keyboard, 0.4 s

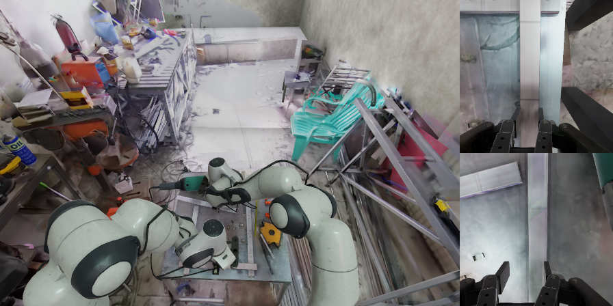R -79 1075 653, -3 100 -1, 25 2 97, 49. L -75 1072 356, -2 100 -2, -3 -2 -100, 26. Camera 1107, -1 71 70, 100 2 0

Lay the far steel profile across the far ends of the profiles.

R> a2 f2 w2 L> f1 x26
